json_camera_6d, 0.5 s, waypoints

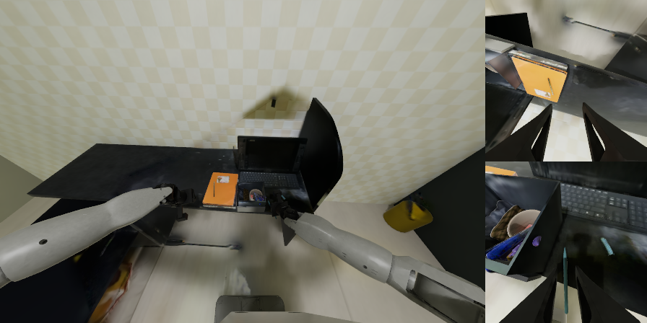R 192 266 845, -18 0 98, 97 -17 18, 29. L -277 202 722, 13 37 92, -97 24 4, 49. Base. Camera 844, 0 -72 -70
{"right": {"position": [0.192, 0.266, 0.845], "rotation": [-0.163, -0.986, -0.033, 0.969, -0.166, 0.181], "gripper": 0.029}, "left": {"position": [-0.277, 0.202, 0.722], "rotation": [0.201, 0.901, -0.385, -0.971, 0.235, 0.043], "gripper": 0.049}, "base": [0.000, 0.000, 0.000]}

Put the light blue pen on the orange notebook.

{"right": {"position": [0.189, 0.267, 0.845], "rotation": [-0.163, -0.986, -0.035, 0.969, -0.166, 0.184], "gripper": 0.030}, "left": {"position": [-0.277, 0.202, 0.722], "rotation": [0.201, 0.901, -0.385, -0.971, 0.235, 0.042], "gripper": 0.050}, "base": [0.000, 0.000, 0.000]}
